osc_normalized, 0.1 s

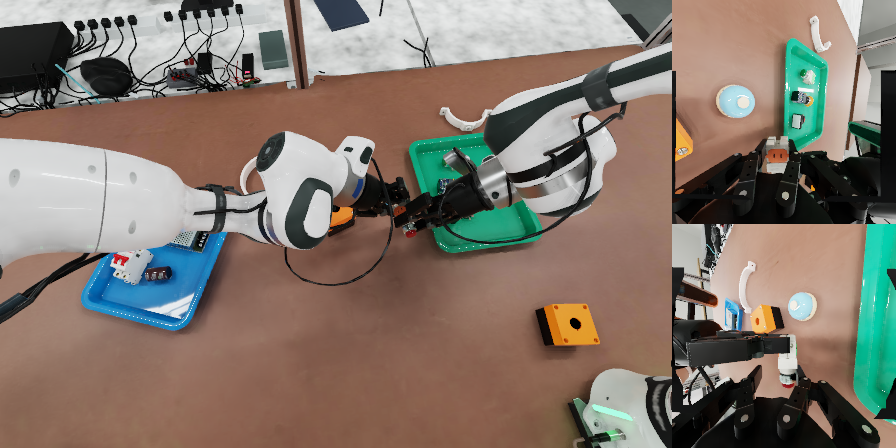R 403 -176 113, 0 70 -72, 1 -72 -70, 58. L 452 -174 102, 0 -71 -70, 1 -70 71, 38. Camera 144 10 723, 42 -5 -91, -14 -99 -1

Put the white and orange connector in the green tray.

[0.000, 0.000, 0.000, 0.000, 0.000, 0.000, -0.30, 0.000, 0.001, 0.002, 0.000, 0.000, 0.000, 0.99]
